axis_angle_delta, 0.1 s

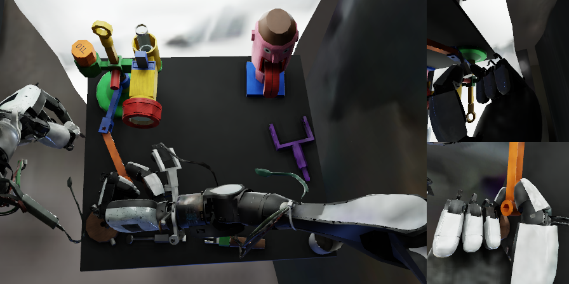R 414 161 50, 60 28 -75, 42 -91 0, 13, tips 43 86 59, 44 47 64, 24 70 -1, 38 69 -17, 50 68 -32. L 486 248 108, 20 -74 -64, 84 47 -28, 14, tips 23 -87 74, 22 -45 75, 20 -72 15, 37 -71 4, 53 -69 -8. Camera 150 -3 854, 37 -2 -93, -3 -100 0

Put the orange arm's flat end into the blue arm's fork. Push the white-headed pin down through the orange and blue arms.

right position: 0.2 -0.1 0.1; rotation: -0.48 0.31 -0.82 0.8; gripper: 0.0; thumb: 0.0 0.0 0.0; index: 0.0 0.0 0.0
left position: 0.6 -1.3 1.6; rotation: 0.72 -0.43 -0.55 9.2; gripper: 0.0; thumb: 0.0 0.0 0.0; index: 0.0 0.0 0.0
